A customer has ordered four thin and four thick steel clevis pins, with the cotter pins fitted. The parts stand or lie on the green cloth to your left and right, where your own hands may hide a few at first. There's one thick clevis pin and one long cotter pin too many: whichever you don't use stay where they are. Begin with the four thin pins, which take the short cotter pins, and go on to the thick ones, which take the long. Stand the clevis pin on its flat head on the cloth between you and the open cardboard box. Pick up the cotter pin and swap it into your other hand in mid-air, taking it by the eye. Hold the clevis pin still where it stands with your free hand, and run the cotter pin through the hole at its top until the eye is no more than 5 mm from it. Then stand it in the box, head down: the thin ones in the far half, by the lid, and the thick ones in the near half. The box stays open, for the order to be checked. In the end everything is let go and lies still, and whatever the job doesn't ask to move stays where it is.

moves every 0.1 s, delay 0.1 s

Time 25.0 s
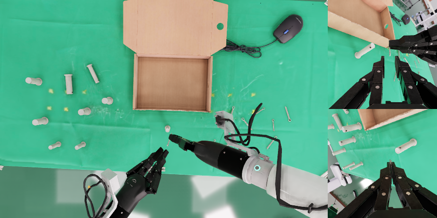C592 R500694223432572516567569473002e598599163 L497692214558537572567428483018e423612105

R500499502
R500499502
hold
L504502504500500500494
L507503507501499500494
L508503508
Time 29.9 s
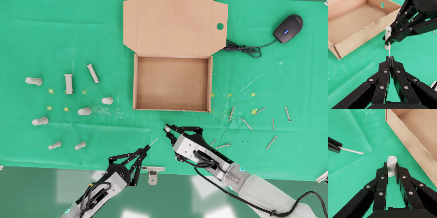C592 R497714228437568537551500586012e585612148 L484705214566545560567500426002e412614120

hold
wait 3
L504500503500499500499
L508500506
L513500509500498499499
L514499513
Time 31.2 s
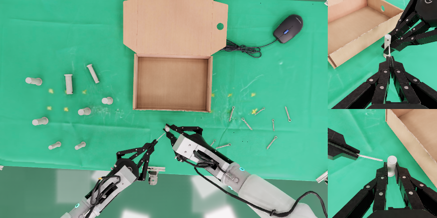C592 R497714228437568537551500586013e585612148 L490705218565545561569500427002e415616121

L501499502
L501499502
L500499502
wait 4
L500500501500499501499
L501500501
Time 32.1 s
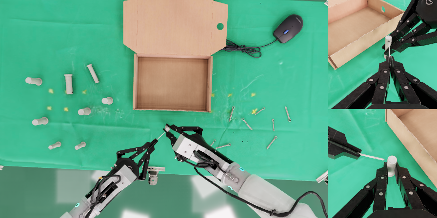C592 R497714228437568537551500586013e585612148 L490705219565545562569500428002e415616121

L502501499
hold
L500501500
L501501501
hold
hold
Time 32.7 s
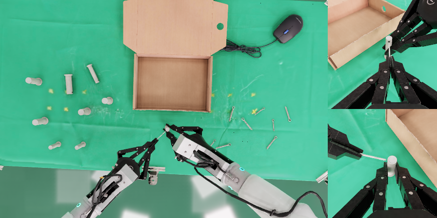C592 R497714228437568537551500586013e585612148 L490705219564546562569500428002e416616121

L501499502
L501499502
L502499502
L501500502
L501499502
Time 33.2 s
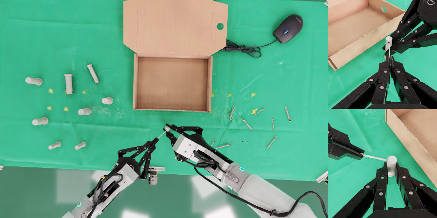C592 R497714228437568537551500586013e585612148 L491705220564546562569500428002e416616121

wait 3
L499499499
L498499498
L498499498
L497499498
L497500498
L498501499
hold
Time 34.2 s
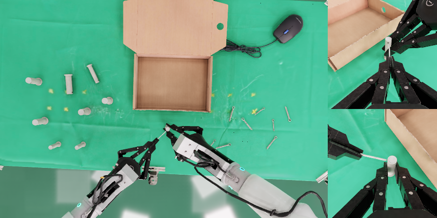C592 R497714228437568537551500586013e585612148 L491705220564546562569500428002e416616121

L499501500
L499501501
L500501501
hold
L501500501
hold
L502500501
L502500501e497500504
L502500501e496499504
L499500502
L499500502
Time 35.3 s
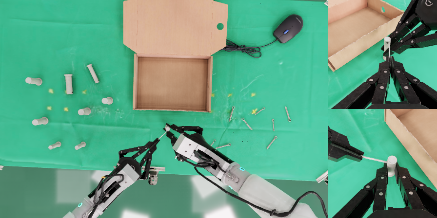C592 R497714228437568537551500586012e585612148 L491705219564546562569500428002e415616122

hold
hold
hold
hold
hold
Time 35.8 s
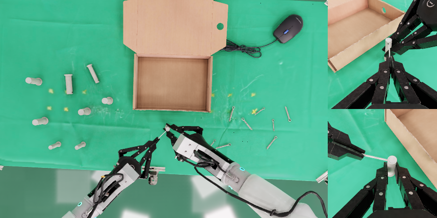C592 R497714228437568537551500586013e585612148 L491705220564545562569500428002e415616122

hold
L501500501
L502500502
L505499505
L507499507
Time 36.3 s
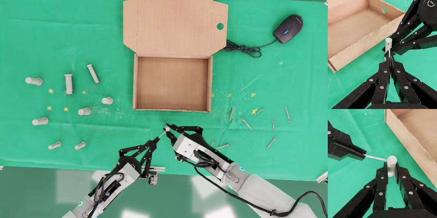C592 R497714228437568537551500586013e585612148 L492705220564546562569500428002e415616122

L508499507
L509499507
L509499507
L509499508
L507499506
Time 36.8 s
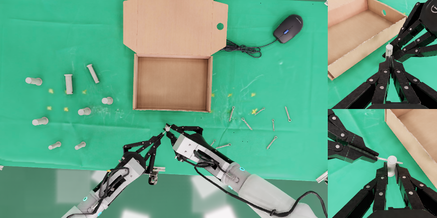C592 R497714228437568537551500586013e585612148 L495705224564546562569500428002e416617125

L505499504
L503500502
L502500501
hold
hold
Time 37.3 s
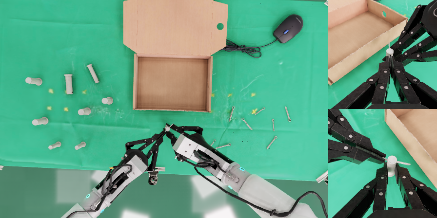C592 R497714228437568537551500586013e585612148 L496705225564546562569500428002e417617126

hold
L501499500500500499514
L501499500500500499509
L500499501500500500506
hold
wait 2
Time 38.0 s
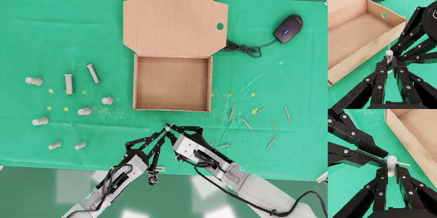C592 R497714228437568537551500586013e585612148 L497704225564545562569500428010e417617126

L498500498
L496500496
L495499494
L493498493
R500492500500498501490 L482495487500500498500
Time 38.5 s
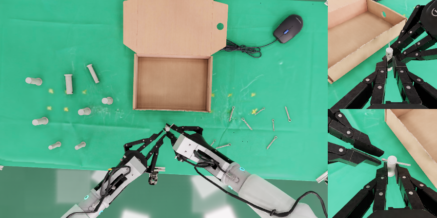C592 R497714228437568537551500586013e585612149 L495704224564545562569500428010e415617125

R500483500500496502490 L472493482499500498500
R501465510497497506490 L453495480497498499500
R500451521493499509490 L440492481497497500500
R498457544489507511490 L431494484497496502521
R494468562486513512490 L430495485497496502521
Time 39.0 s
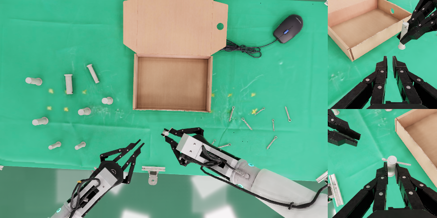C592 R496703227430566526547515587012e589608156 L476699217564545563571497430013e406610119

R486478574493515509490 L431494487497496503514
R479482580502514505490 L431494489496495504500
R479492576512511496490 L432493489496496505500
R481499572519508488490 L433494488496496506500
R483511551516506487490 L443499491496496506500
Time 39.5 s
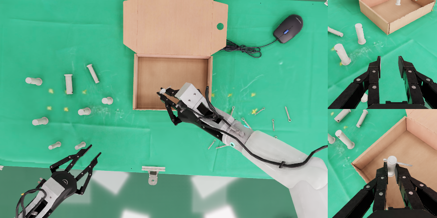C592 R492700259436565541565517574013e577608171 L442695213556551566577498436030e393599115

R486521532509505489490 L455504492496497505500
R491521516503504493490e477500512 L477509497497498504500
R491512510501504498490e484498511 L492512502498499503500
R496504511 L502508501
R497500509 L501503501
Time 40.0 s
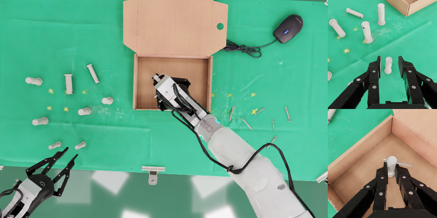C592 R489713268449569551570500571013e566610175 L427698211549558565580500440030e388593115

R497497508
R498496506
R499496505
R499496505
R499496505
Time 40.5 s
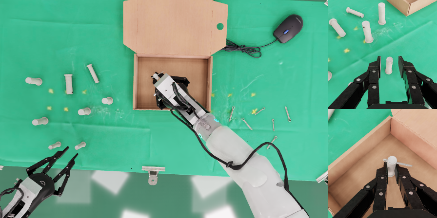C592 R488713269449569552571500570013e564610175 L427698211549558565580500440030e389594115

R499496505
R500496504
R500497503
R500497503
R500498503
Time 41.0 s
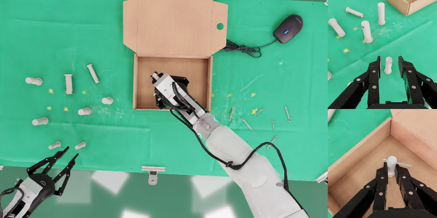C592 R488713270449568552571500570013e563610175 L427699211549558565580500440030e389594115

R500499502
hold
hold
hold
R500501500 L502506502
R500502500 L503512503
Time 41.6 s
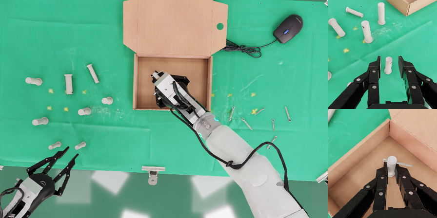C592 R488712270449568552572500570013e563610175 L427699211549558565580500440030e389595116

R499503499 L506518507
R499503498 L508523511
R499503498 L508516512
R499504497 L507506511
R499503497499500500516e502497504 L504501506501500499486
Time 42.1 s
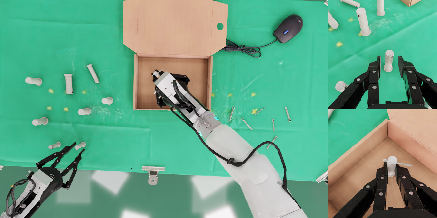C592 R488713271449568553572500570013e562610175 L429709213549559565580500440030e394602122

R499502497499500500516e503497504 L502501502500500500486
R502502499500499499513 L501499501500500500474
R504501501 L500499500500500500481
R501502497 L499500498500500500488
R499501497 L499500498500500500488
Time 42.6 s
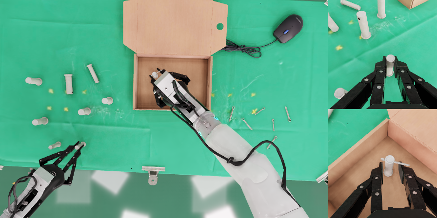C592 R488713271449568552572500570027e562610176 L430709215549558565580500440012e395603123

L499500499500500500488
hold
hold
hold
hold
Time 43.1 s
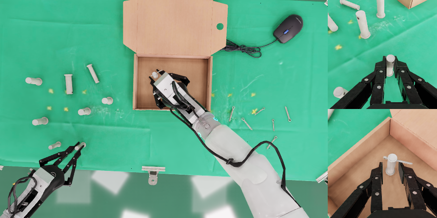C592 R488713270449568552571500570027e563610176 L430709214549558565580500440012e394603123

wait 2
R503497497 L500493500500501499490
R506495494499499501500 L500486500501502498490
R511496491499497500500 L510479502502506496490
R513496490497497501500 L518476503502509495490
R514494487497494499500 L535479510503512495490
R515491487497492497500 L550485514504513495490
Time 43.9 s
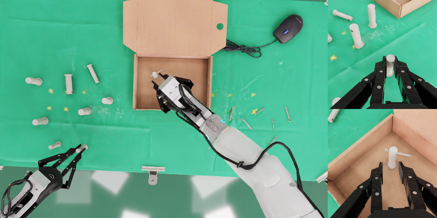C592 R490711266446569548569504573027e570607176 L435702214558555560574496433012e392602127

R522481483498484493500 L561491515504515496490
R527474477498479491500 L565493516503515496490
R531472479500477490500 L566493518503516497490
R528474478501477489500 L566494518503517498490
R531482467502471484482e520464521 L566493519504517499490
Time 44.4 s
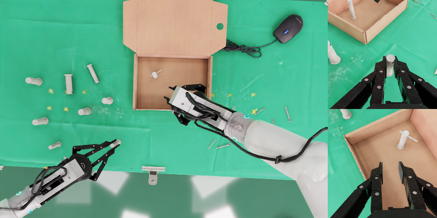C592 R500701254443578526541499591027e584596184 L463701218575550544553495415012e397606143

R536490459505463480482 L567492520504516500490
R541495457505460478488 L567494519503515501490
R540496457504459478500 L566495518503515501490
R538497456502460480500 L553500516503513503490
R535497455500462482500 L543504513502511505490
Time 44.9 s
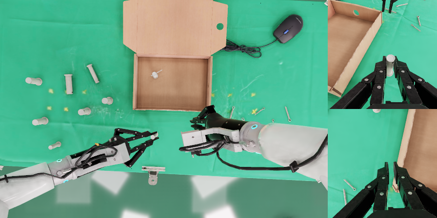C592 R519698230465594499472491596010e587581194 L493702224582552523528498404012e408609162

R532504457499468484500 L524509509501507505490
R528509462499473486500 L511510506500504505490
R519520474501477489500 L504509503499502503490
R509528486503479491500 L505505502
R501527492504484494500 L505501502
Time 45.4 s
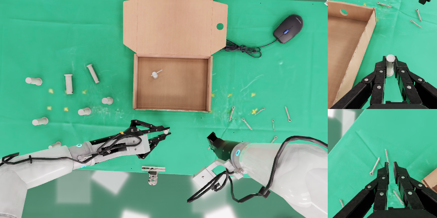C592 R535703213494599489428503570010e581578199 L500708226579559516520500402012e415609173

R496521495504489497500 L507496503
R497511498502495499500 L505496502
R498504497 L504496502
R498501499 L503496502
R498501499 L502497502
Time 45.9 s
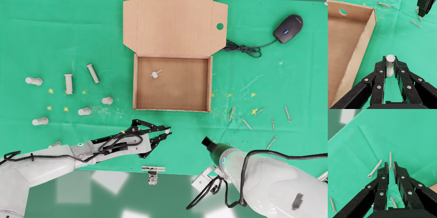C592 R535710212500600493420504560010e577582199 L501708226579559516520499402013e417609174

L502498501
L501498501
hold
hold
hold
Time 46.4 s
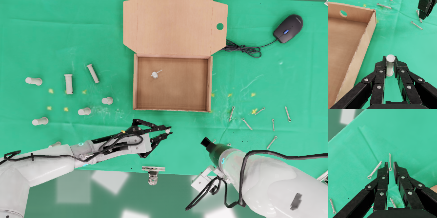C592 R534710212500600493420504560010e577583198 L501708226580558516519500402013e417609174

hold
R500507500 L500501500
R499515499500501499500 L500503500
R499519498504501499500 L501503500
R498519497508499500500 L502501500
R500513495504498500500 L502501500
R504508495 L501502500
